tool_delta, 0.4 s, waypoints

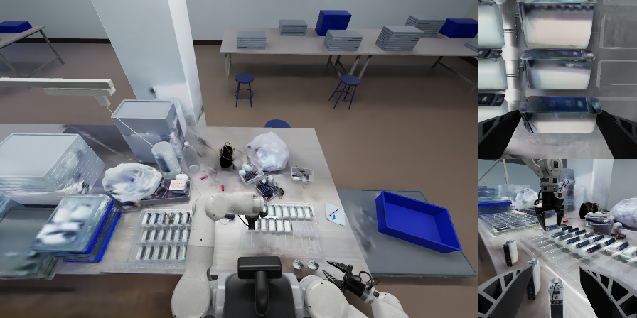R 449 1077 190, -78 16 61, 62 3 79, 50. L 76 1145 453, 0 100 -1, -4 0 -100, 73. Camera 1202, 0 76 64, 100 0 0

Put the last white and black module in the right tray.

R500500500500500500501 L496497508501499500487
